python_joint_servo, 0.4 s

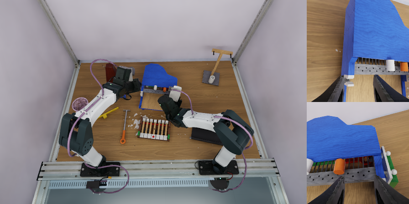R joints 48 97 51 11 46 38, 373 -72 143, 91 -6 -40, -14 -97 -18, 33. L joints -22 94 72 -24 8 -29, 414 111 178, 59 -39 -71, -9 -90 42, 33. Camera -146 26 968, 50 0 -87, -1 -100 -1
right.servo_j([0.839, 1.697, 0.889, 0.197, 0.802, 0.669])
right.gripper.move(0.033)
left.servo_j([-0.388, 1.639, 1.259, -0.415, 0.133, -0.503])
left.gripper.move(0.033)

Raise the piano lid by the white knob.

right.servo_j([0.841, 1.695, 0.880, 0.251, 0.816, 0.646])
right.gripper.move(0.034)
left.servo_j([-0.442, 1.717, 1.250, -0.284, 0.262, -0.635])
